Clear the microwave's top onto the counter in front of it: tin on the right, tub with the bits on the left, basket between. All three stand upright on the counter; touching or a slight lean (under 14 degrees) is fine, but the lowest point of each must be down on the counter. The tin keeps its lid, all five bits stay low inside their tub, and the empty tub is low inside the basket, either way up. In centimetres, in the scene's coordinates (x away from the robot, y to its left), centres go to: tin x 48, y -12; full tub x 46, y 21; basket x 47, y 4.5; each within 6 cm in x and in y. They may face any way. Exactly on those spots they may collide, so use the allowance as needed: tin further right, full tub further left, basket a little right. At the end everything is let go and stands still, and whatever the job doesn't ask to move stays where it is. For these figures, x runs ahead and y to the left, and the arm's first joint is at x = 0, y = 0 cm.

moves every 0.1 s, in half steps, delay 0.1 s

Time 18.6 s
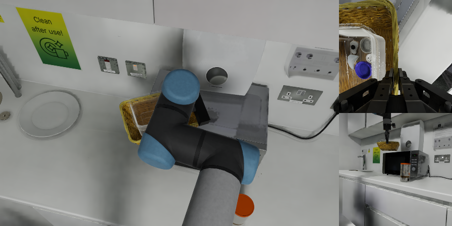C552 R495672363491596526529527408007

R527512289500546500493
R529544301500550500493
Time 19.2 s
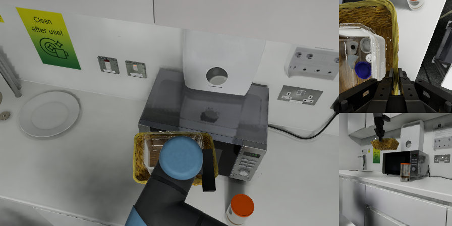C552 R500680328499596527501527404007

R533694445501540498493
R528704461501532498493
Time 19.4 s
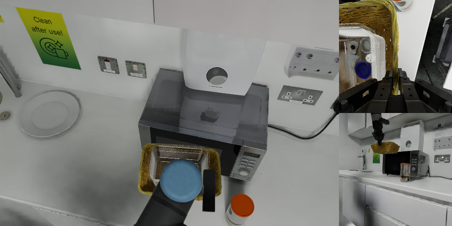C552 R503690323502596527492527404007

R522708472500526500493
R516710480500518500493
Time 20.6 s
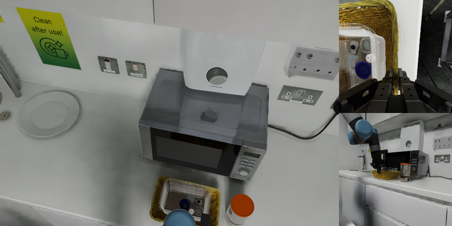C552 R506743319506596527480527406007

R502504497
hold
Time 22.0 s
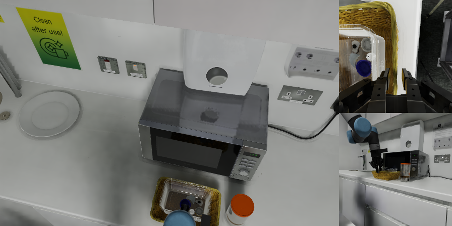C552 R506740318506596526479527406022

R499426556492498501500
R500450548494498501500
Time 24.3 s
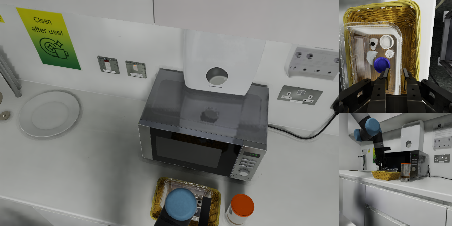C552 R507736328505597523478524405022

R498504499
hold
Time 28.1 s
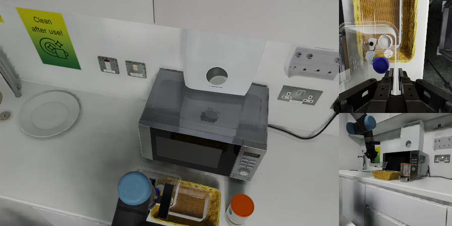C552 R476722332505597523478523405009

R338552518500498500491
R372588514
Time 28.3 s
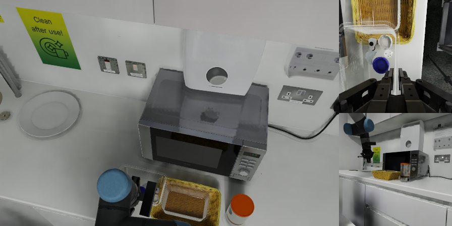C552 R465723333505597523478523405009

R418614507
R453630504
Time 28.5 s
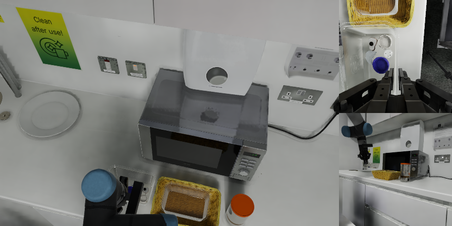C552 R456727335505597523479523405009

R476618499
R490602497
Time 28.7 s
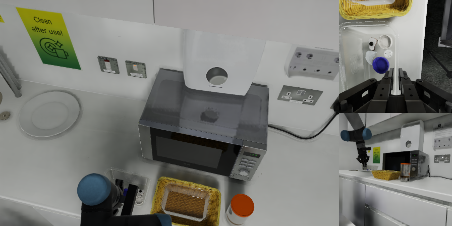C552 R453734335505597523479524405009

R494572495
R497546495
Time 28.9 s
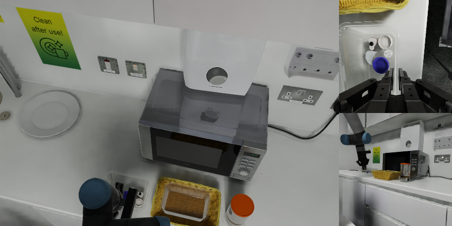C552 R452740335505597523479524405009

R498528496
R498516496
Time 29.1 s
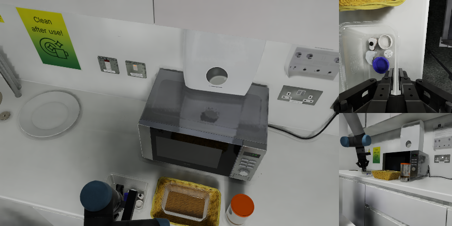C552 R452743335505597523479524405009

R498510496
R498508496
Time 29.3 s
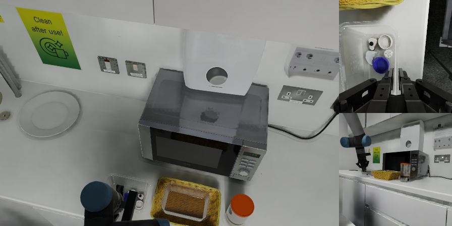C552 R452744335505597523479524405009

R498506496
R498504496
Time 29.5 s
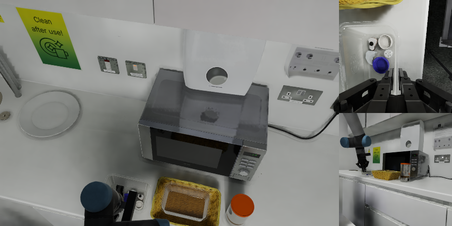C552 R452744335505597523479524405009

hold
hold
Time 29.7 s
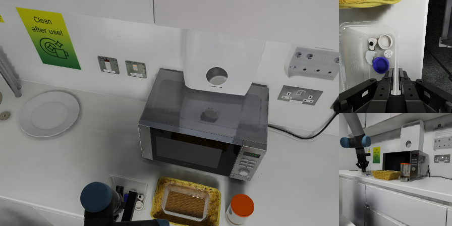C552 R452745335505597523479523405009

hold
hold
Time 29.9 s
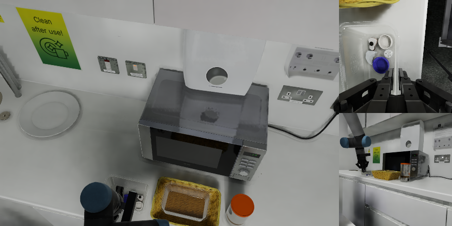C552 R452745335505597523479523405009

hold
R502498501500500500540
R502498501500500500540
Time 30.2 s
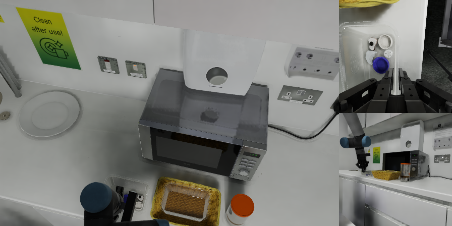C552 R452745335505597523479523405009

R500482497500500500540
R499464494500500500540
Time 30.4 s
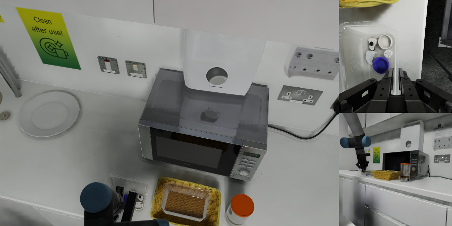C552 R452745335505597523479523405012

R496428482500500500540
R494396475500500500540
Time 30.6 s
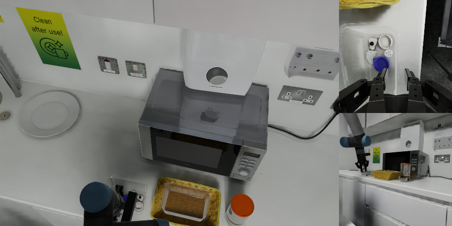C552 R452743334505597522479523405038

R491370463500500500539
R489352456500500500536
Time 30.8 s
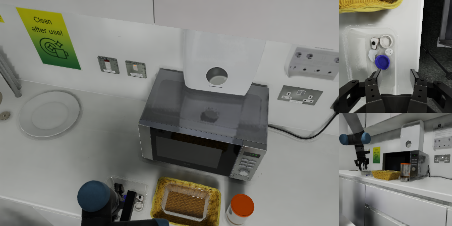C552 R451738333505597522479523405051

R489366459500500500533
R491384463500500500522
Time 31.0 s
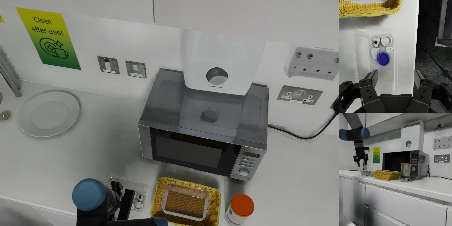C552 R451730330505597522479522405070

R493418474502500501507
R495448483
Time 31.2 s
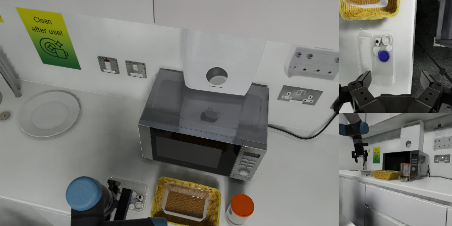C552 R450722328505597522479522405085

R498470493
R497484498
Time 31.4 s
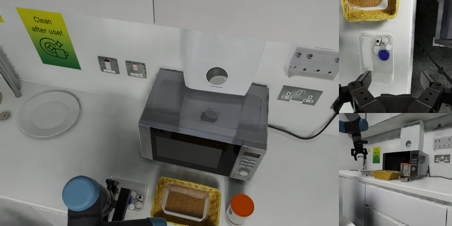C552 R450719326505597522479522405085

R497490500
R499494502
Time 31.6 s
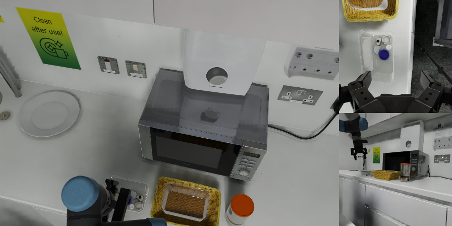C552 R450718326505597522479523405085

R499494502
hold
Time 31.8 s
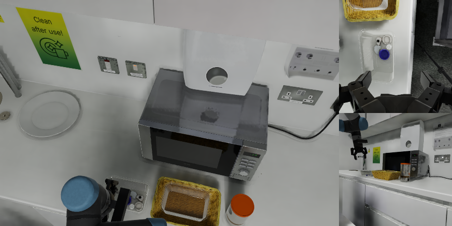C552 R450718326505597522479523405085

hold
hold
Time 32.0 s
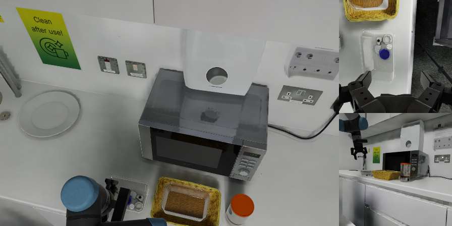C552 R450717326504597523479523405085

hold
hold
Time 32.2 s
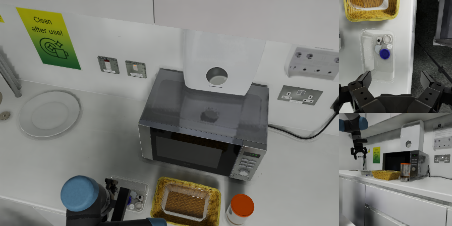C552 R450717326504597523479523405085

hold
hold
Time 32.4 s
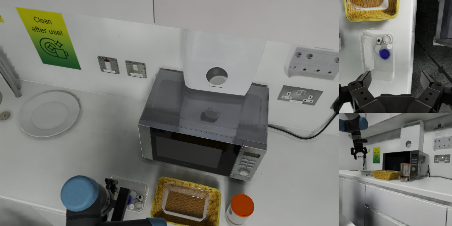C552 R450717326504597523479523405085

hold
hold
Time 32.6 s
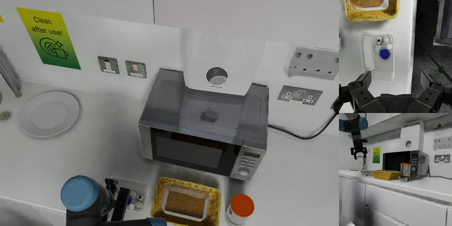C552 R450717326504597523479523405085

hold
hold
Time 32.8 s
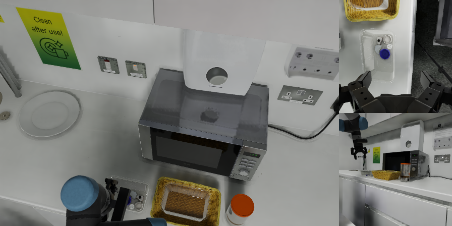C552 R450717326504597523479523405085

hold
hold
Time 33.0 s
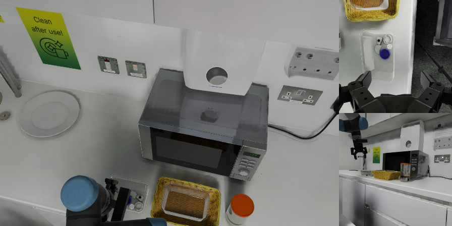C552 R450717326504597523479523405085

hold
hold
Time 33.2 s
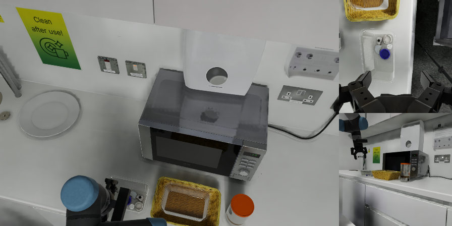C552 R450717326504597523479523405085

done
